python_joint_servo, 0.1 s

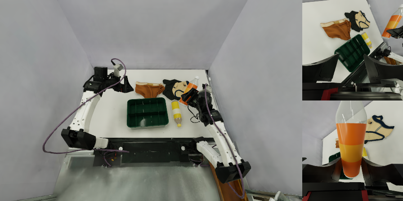R joints 12 47 49 -30 2 39, 282 -232 245, 89 13 -44, -14 -83 -54, 57. L joints -7 79 85 -47 36 -3, 326 156 299, 53 -66 -53, -52 -75 41, 91. Camera -169 10 943, 52 -1 -85, -1 -100 0
right.servo_j([0.206, 0.827, 0.863, -0.522, 0.038, 0.675])
right.gripper.move(0.057)
left.servo_j([-0.129, 1.387, 1.490, -0.826, 0.620, -0.060])
left.gripper.move(0.091)

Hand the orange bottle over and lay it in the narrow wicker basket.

right.servo_j([0.112, 0.783, 0.861, -0.662, 0.004, 0.779])
right.gripper.move(0.038)
left.servo_j([-0.075, 1.268, 1.370, -0.867, 0.539, -0.048])
